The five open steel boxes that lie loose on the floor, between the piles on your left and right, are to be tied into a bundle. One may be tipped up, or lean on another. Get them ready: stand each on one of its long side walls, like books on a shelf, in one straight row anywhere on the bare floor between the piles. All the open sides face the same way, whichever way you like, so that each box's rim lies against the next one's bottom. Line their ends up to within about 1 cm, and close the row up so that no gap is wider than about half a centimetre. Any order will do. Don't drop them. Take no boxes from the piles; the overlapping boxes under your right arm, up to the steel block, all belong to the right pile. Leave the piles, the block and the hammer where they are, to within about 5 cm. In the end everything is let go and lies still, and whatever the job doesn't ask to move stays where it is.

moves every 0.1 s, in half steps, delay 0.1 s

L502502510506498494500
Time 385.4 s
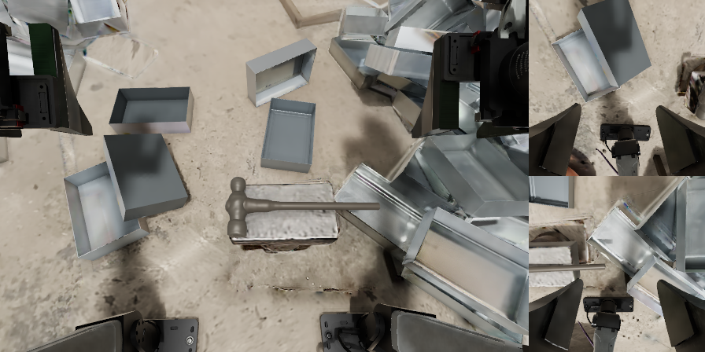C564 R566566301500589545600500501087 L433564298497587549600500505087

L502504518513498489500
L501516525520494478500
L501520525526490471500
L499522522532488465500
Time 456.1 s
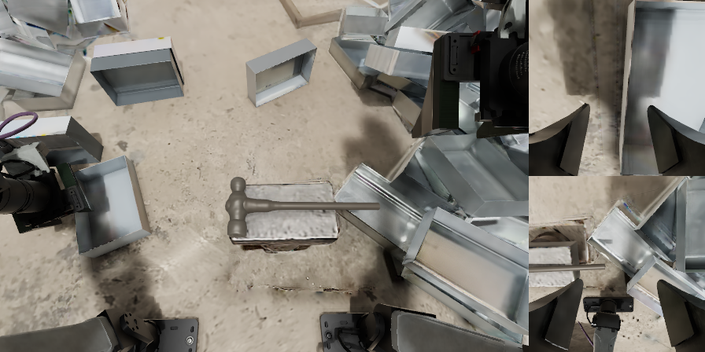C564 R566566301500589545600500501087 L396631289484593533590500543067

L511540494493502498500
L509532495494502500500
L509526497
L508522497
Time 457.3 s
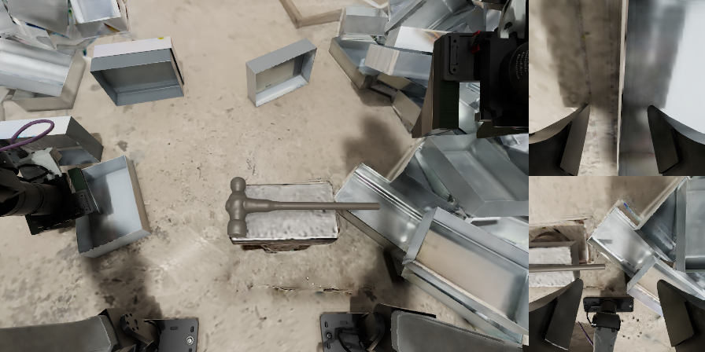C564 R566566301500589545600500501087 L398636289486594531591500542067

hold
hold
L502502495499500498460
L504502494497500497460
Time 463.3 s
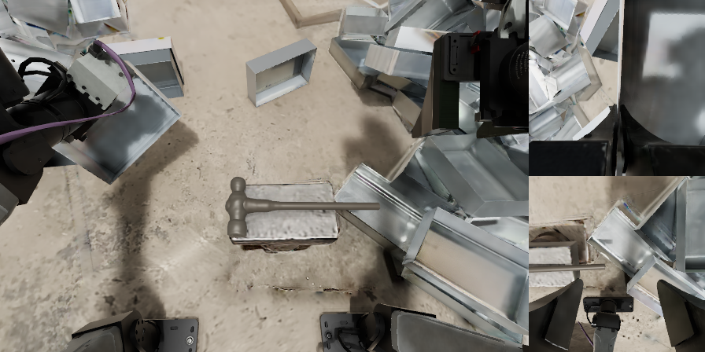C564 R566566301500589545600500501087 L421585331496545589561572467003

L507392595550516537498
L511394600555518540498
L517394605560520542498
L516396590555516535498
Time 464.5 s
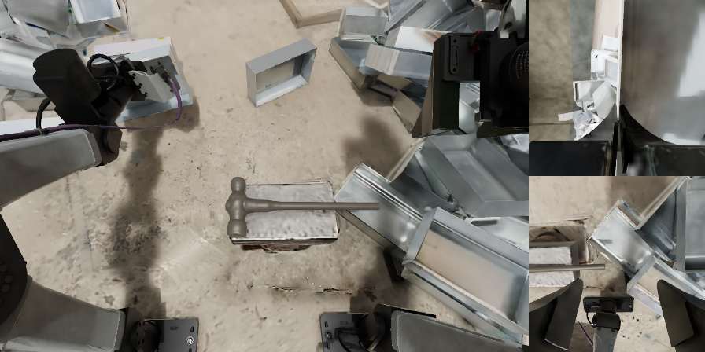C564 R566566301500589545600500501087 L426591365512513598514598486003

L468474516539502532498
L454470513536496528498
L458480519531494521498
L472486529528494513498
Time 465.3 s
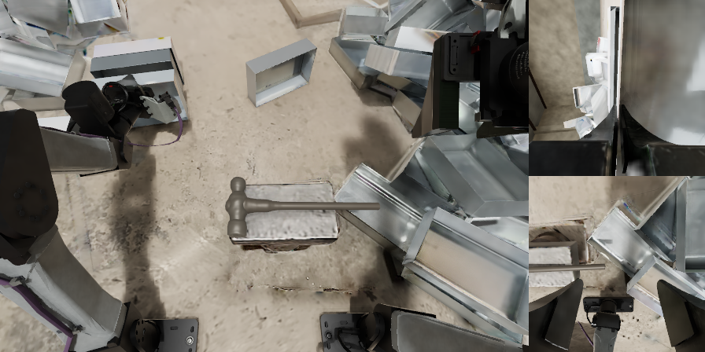C564 R566566301500589545600500501087 L420608370514512598503599488003

L496458518531496508498
L497466514526496508498
L497474510524496506498
L497476510521496505498
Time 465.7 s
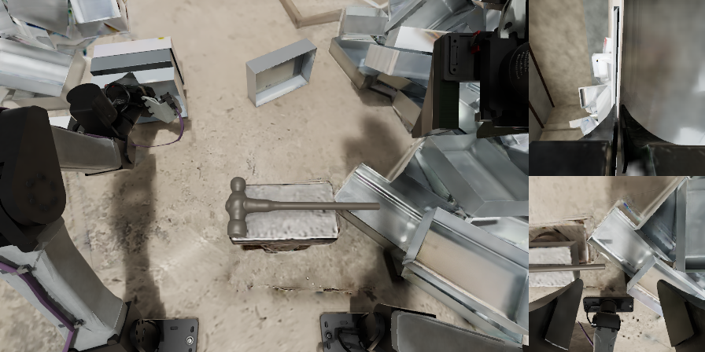C564 R566566301500589545600500501087 L419608372514507599501600493003

L497482510519496506498
L498488507517496505498
L498494507514496503498
L498500507514496503498
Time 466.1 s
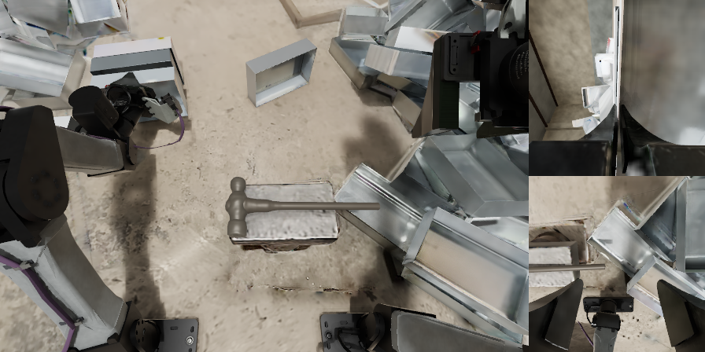C564 R566566301500589545600500501087 L419608372514505599501600495003

L498502507511496502498
L498500505511496502498
L498500505509496501498
L498500505507496502498
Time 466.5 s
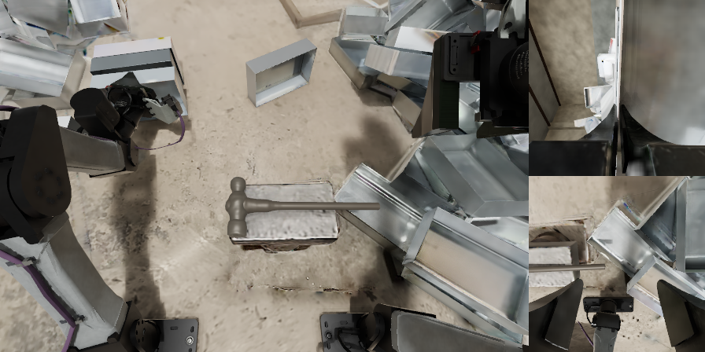C564 R566566301500589545600500501087 L419608373514503599500600497003

L498500505507496502498
L498500505507496502498
L497500503507496502498
L496500501505496502498
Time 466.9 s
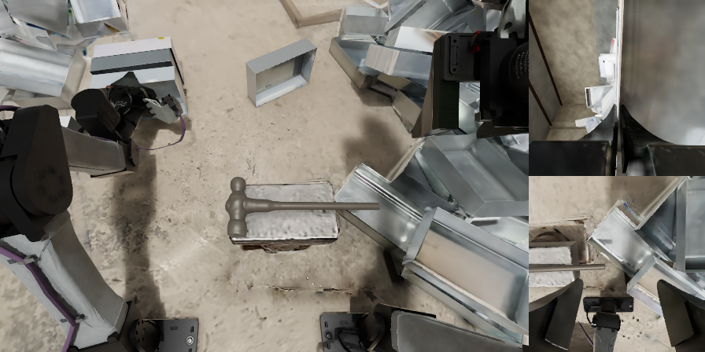C564 R566566301500589545600500501087 L419608373514501599500600499003

L496500501
L496500499
L494500500
L494500500
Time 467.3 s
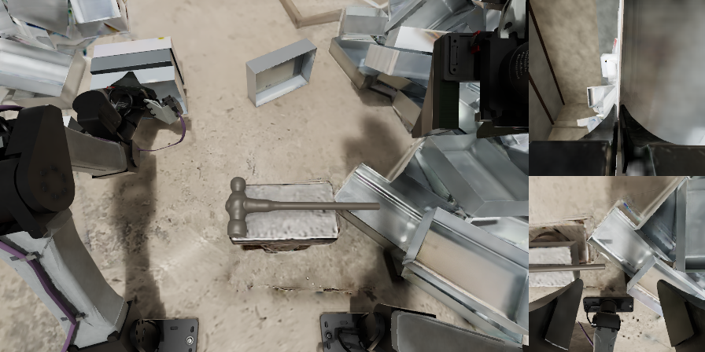C564 R566566301500589545600500501087 L419608373514500599500600500003

L496500499
L496500499
hold
hold
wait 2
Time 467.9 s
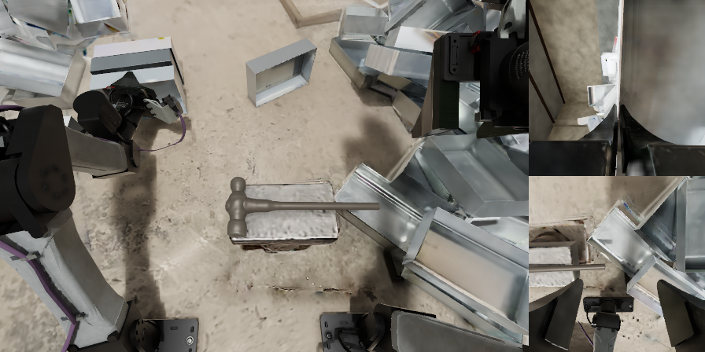C564 R566566301500589545600500501087 L419608373513499599500600501003

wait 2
L496502506500498500498
L491502512
L491502512
L491500512498498501498
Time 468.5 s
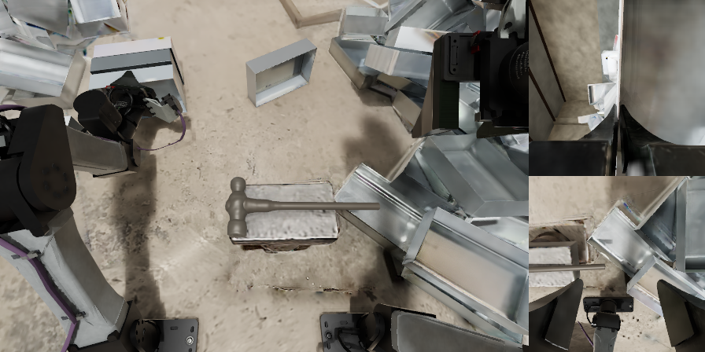C564 R566566301500589545600500501087 L418608374511499599499600501003

L494500513
L494500513
L496500512
L500500513
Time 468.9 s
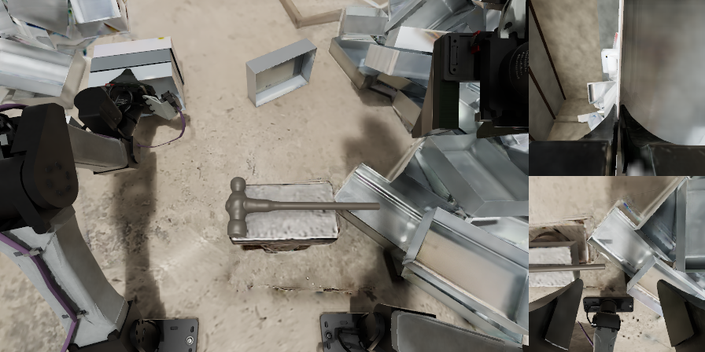C564 R566566301500589545600500501087 L417608376510499599499600501003

L500498513500502500498
L500496513
L502496510
L503496508
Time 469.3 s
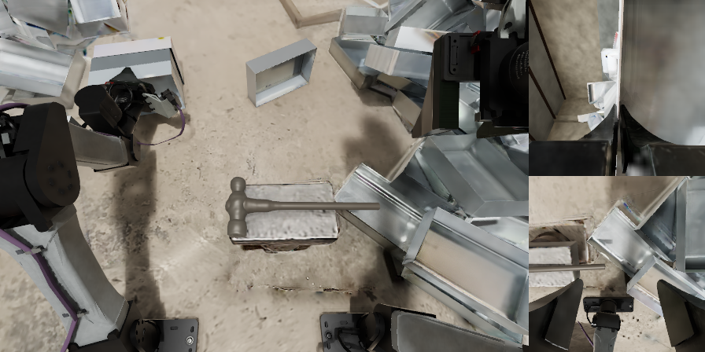C564 R566566301500589545600500501087 L417608377510499600499600501003

L502496506
L502496506
L502496506
L502496506
L502496506
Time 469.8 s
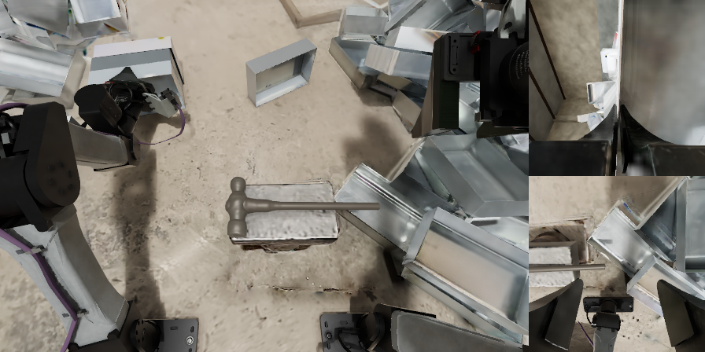C564 R566566301500589545600500501087 L416608377510499600500600501003

L503496503
L503496503
L503496501
L504496501
L504496501
L504496501
L503496501502502499540
L503498501502502499540
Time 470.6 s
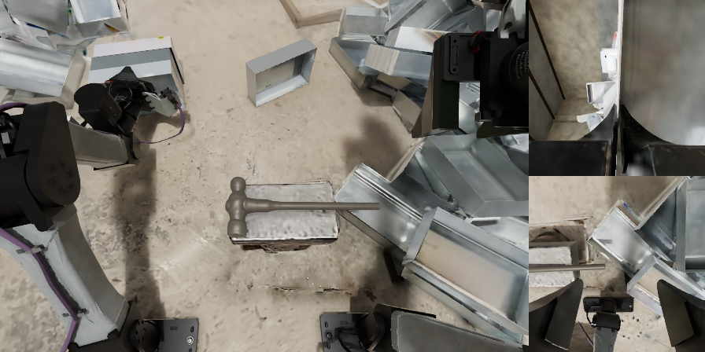C564 R566566301500589545600500501087 L416608378510499600499600501007

L502500499500502500540
L504516494495502498527
L504520494495502498522
L502520495495502498510
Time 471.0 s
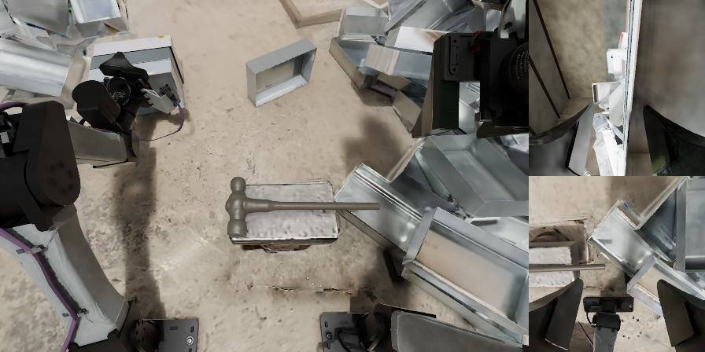C564 R566566301500589545600500501087 L416605379510496599498600504062

L502520495494500496500
L502520495495500498500
L502520495495500498500
L500516483
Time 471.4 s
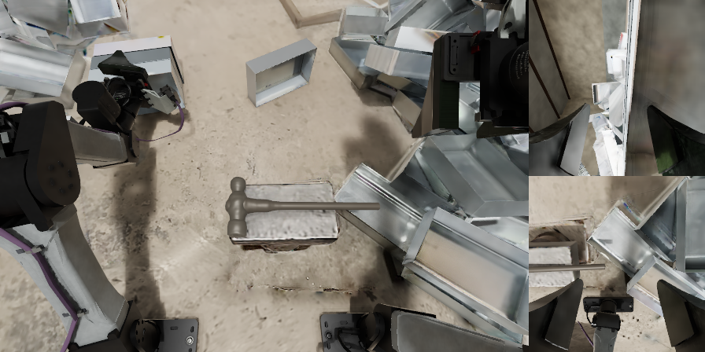C564 R566566301500589545600500501087 L416605378510497599498600503067

L496508472
L496498453502500499500
L491474440509500501500
L488450426514500503500
